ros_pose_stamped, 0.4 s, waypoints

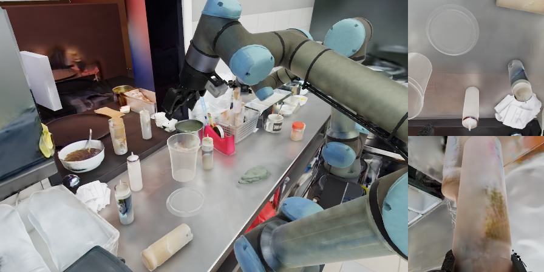R 604 -367 264, 53 -61 -59, 76 65 1, 46. L 373 370 431, 47 0 -88, -1 100 -1, 87. Camera -100 873 732, 53 -70 -48, -80 -61 0
right_pose: {position: {x: 0.6045, y: -0.3669, z: 0.2638}, orientation: {x: 0.375, y: 0.809, z: -0.187, w: 0.412}}
right_gripper: {position: 0.0457}
left_pose: {position: {x: 0.3729, y: 0.3698, z: 0.4309}, orientation: {x: -0.006, y: 0.971, z: -0.003, w: 0.240}}
left_gripper: {position: 0.0873}

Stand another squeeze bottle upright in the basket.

right_pose: {position: {x: 0.6057, y: -0.3696, z: 0.1983}, orientation: {x: 0.375, y: 0.809, z: -0.188, w: 0.412}}
right_gripper: {position: 0.0059}
